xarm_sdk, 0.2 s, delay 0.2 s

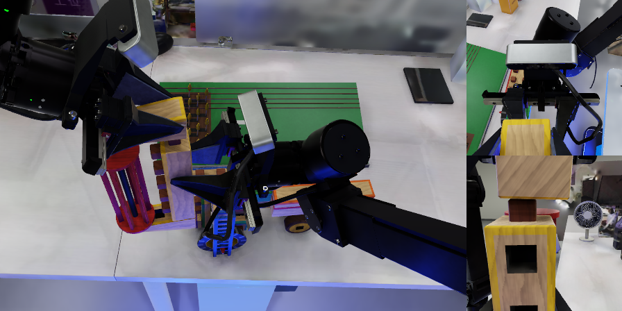R 258 63 294, -27 95 17, 96 27 0, 31. L 264 69 386, 22 -82 -53, -96 -27 1, 31. Camera -1 -2 701, 57 1 -82, 8 -100 4
right.set_servo_cartesian([257.8, 63.4, 294.4, -0.9, -80.1, -73.5])
right.set_gripper_position(303)
left.set_servo_cartesian([263.7, 68.8, 385.6, 178.8, -58.3, -73.3])
left.set_gripper_position(302)

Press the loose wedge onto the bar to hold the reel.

right.set_gripper_position(0)
left.set_servo_cartesian([260.4, 66.7, 388.2, 179.8, -59.3, -75.1])
left.set_gripper_position(0)
